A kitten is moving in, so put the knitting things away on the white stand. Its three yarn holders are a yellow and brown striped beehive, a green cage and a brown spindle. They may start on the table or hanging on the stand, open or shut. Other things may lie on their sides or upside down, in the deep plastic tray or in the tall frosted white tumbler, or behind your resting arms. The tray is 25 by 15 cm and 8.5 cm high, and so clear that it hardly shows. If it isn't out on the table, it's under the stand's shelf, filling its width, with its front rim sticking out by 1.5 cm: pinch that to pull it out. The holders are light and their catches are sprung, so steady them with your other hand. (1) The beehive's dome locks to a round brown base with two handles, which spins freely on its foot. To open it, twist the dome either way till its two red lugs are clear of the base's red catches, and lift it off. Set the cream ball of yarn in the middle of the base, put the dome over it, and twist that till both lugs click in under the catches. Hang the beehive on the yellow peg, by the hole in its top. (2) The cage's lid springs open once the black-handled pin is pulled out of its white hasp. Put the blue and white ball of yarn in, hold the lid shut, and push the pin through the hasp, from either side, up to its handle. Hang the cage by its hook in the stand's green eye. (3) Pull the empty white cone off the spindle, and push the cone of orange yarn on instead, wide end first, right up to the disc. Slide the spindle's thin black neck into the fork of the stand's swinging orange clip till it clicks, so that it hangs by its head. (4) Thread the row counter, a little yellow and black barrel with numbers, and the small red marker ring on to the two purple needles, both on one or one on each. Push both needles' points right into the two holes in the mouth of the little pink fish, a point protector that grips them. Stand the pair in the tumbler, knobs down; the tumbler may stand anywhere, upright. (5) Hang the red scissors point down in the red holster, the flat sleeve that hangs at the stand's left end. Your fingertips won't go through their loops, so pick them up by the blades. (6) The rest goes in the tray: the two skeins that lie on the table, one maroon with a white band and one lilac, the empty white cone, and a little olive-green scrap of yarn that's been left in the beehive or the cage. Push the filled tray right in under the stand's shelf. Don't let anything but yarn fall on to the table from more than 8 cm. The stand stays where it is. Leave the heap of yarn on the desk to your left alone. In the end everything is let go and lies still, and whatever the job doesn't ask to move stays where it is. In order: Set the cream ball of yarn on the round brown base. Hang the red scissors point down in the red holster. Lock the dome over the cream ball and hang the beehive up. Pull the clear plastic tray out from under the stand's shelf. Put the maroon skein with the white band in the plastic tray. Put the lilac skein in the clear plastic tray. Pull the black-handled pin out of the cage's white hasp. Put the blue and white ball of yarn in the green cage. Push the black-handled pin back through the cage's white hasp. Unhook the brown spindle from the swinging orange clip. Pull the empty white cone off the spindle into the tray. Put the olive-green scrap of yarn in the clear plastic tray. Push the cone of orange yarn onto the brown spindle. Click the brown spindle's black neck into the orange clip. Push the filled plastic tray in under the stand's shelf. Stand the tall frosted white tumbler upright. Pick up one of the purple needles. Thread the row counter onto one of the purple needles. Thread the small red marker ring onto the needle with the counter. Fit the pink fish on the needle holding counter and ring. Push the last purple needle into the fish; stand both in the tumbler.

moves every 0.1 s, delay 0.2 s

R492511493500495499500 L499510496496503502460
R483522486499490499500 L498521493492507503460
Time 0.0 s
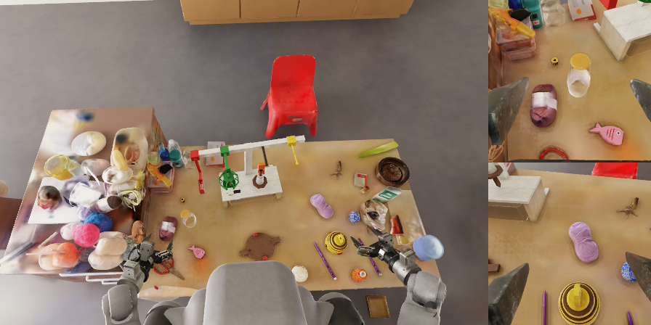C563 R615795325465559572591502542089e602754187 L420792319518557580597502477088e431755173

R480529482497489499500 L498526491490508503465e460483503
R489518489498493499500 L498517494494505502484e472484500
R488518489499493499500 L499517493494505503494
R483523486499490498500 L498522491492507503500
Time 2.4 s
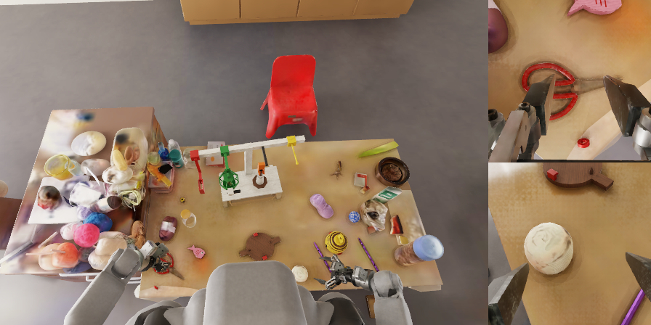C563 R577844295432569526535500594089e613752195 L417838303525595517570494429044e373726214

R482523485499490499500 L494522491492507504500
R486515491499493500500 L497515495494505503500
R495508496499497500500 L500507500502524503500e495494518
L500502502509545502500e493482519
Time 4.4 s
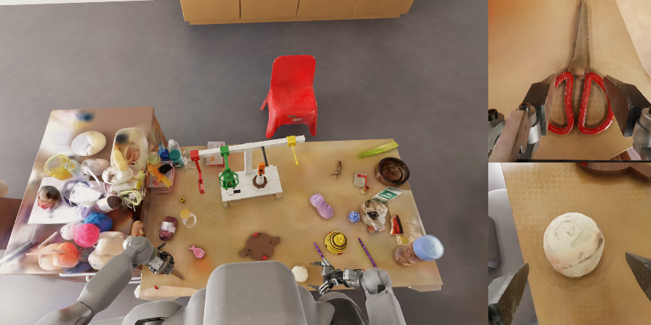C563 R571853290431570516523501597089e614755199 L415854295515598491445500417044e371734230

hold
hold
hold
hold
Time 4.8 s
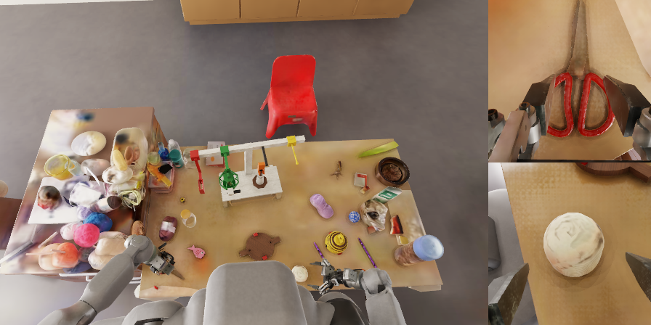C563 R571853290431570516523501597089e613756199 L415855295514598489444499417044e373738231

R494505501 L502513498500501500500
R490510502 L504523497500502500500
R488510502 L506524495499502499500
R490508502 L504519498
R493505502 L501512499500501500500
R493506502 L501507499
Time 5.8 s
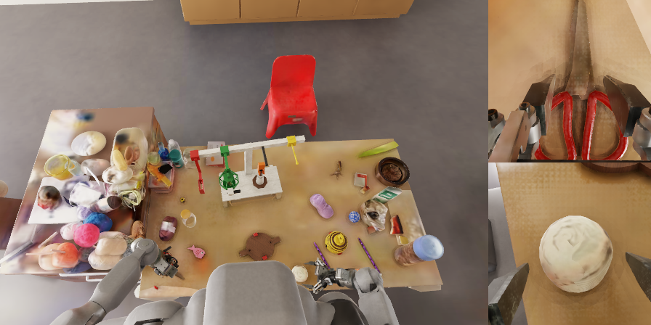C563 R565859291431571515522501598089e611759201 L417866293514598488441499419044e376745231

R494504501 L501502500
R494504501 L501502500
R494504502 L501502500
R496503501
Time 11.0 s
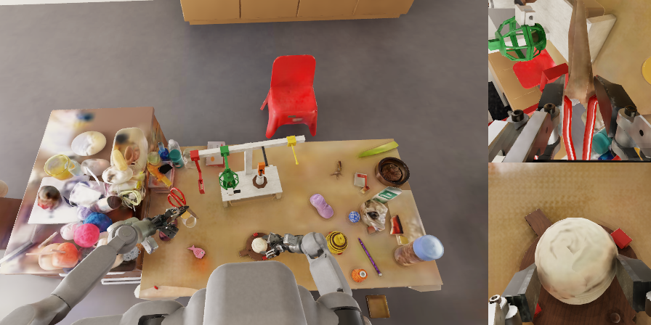C563 R517857322430571513519500598063e595783227 L441798349557560556447579469026e366711233

L509471526511502495490e506537492
L504481517507501497490e504527495
L503480518507501497490
L507476521509502495490
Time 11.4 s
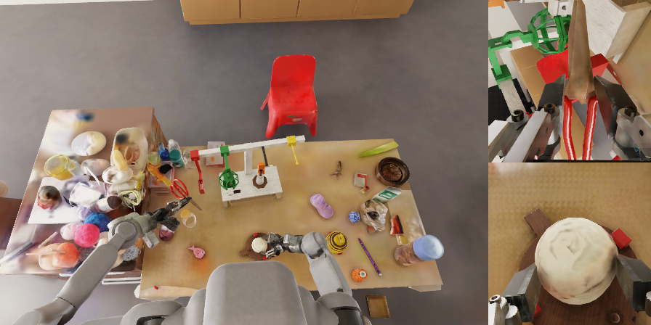C563 R517857323430571513519500598063e595783227 L445790357561550561451585480026e368722231

L508472525511502494490
L504482516507501497490
L500493507518509515490e499500504
L500498502531518532490e498494504
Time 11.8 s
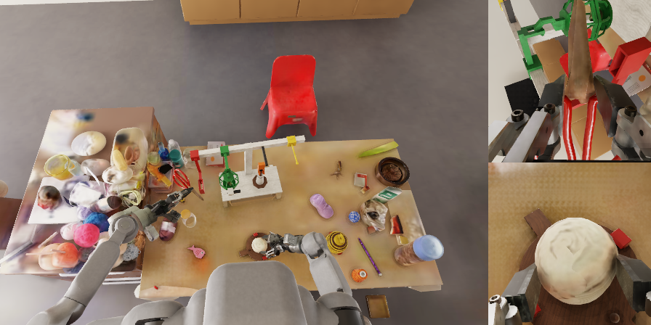C563 R517857323430571513519500598063e595783227 L448781364566539565456589492026e370730231

L501499500534521536490
L501498500535520535490
L500498500534520535490
L500499499534520535490
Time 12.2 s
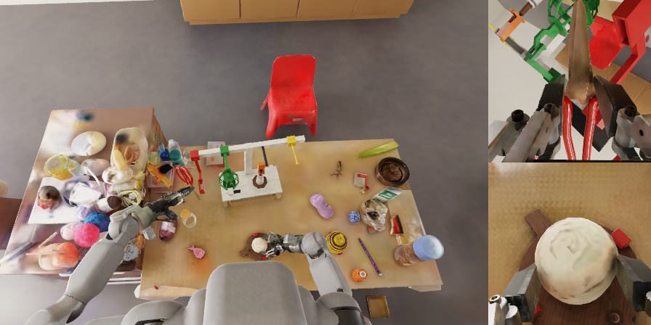C563 R517857323430571513519500598063e595783227 L447782365565538566425547547026e370730233

L504497511524512517490
L507500518512504500490
L506501520508501496490
L502500512504501498490
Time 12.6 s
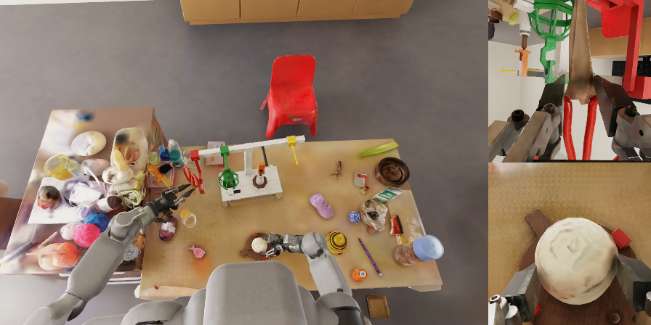C563 R517857323430571513519500598063e595783227 L449782368568532566429504570026e370733235

L501498510504500498490
L502498511505500498490
L504500510504501497490
L502499509504501498490
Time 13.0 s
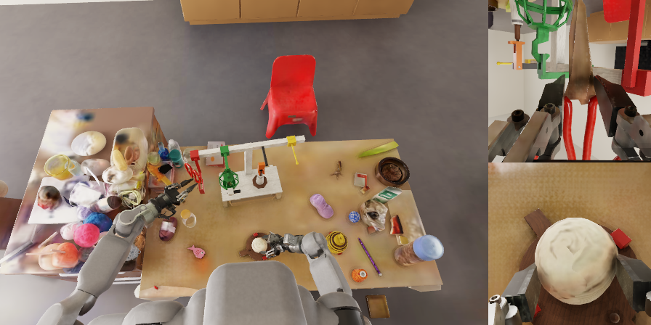C563 R517857323430571513519500598063e595783227 L451782373569526567430502571026e374742237

L500499508503500499490
L501499506503500499490
L502499506503501499490
L502500506502501498490
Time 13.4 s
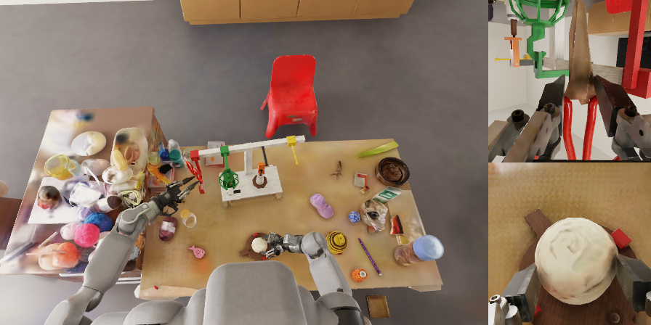C563 R517857323430571513519500598063e595783227 L452782376571521568431500572026e376746239

L500498506
L500499503
L500498501
hold
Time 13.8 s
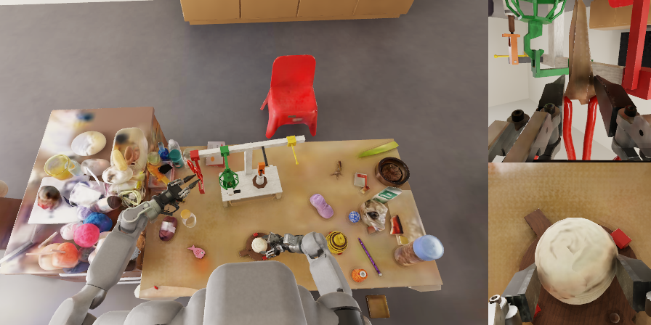C563 R517857323430571513519500598063e595783227 L452783377571519567431500573026e377749241

hold
R500500500500499500525 L499503501501500500490
R500500500500499500525 L498508501
R510488498500499500518 L498511501
R520477496499500500506 L499510501
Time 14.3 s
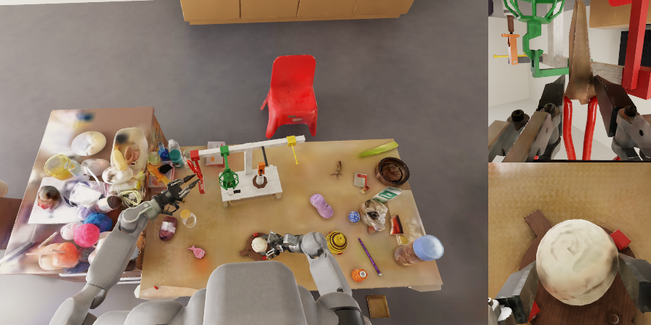C563 R517856323430570513518500598082e596782227 L452784378572518567432500573026e378750241

R528473498 L500508500
R518484499 L500504500
R522490500501498497500 L499505500
R530488500500496496500 L500508500
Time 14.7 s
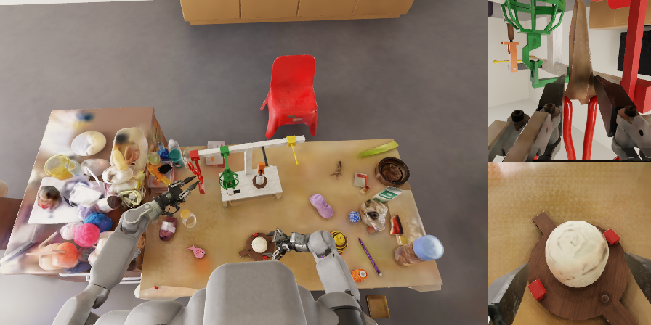C563 R524848322430570513518500598087e601779226 L452787378571519567431500573026e379751241

R538486503501496495500 L500510500
R538490505501496495500 L500511500
R538493505501495495500e533479514 L499513500
R540495506501495494500e535476517 L500514500
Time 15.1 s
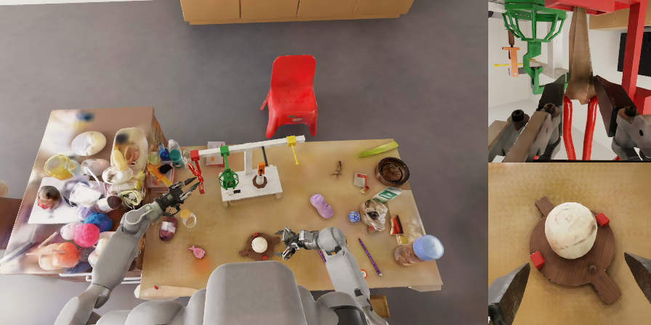C563 R536843321433574508512499599087e608775228 L452791378571518567431500573026e380753241

R528499502500496495500 L500509500
R525499501499496496500 L500514500
R531497502500495495500 L499520499
R540495506501495494500e529473515 L499525498
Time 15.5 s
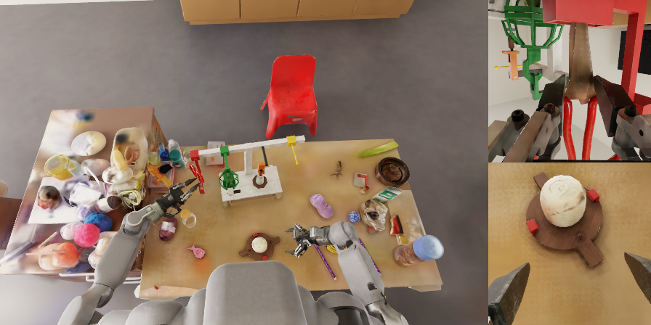C563 R547842322437577504505499600087e618768232 L452793378572516568432499573026e381755242

R526496504500497496500e526475513 L498524497
R528499502500497495500 L497522496497500502490
R531498501500495495500 L498521495496500502490
R540496504500495494500e521473513 L498521495496500502490
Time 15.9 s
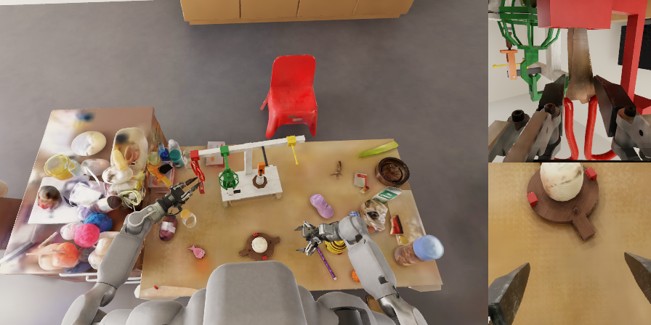C563 R558840324441581502499497600087e626760237 L452794379572514568432498573026e382757243

R526496505500498496500e519476512 L498521495496500502490
R528498503500497495500 L498521495496500502490
R532498500500495495500 L498520494496500502490
R540495504500495494500 L498520494496499502490
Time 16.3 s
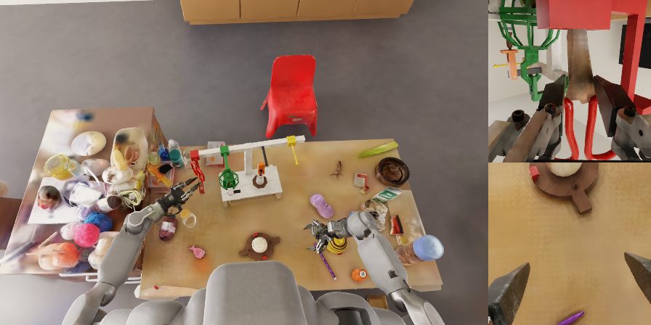C563 R569839324446584498493497600087e632753240 L452794379572513568432498573026e383757243

R526496504500497496500e514476512 L498520494496499502490
R525496506501497496500e515473512 L498520494496500502490
R534497501500495494500 L498520494495500502490
R540496503500495494500 L498520494495500502490
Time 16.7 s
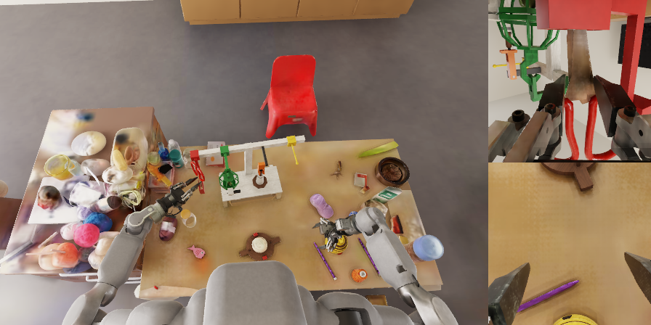C563 R581837326451587496486497599087e637746243 L452794379572513568431498573026e383757243

R525497502500497496500 L498520494496500502490
R526497503500497496500e508480510 L498520494496500502490
R533495503500495495500e510476512 L498520494496500502490
R540495505500496494500 L498520494496500502490
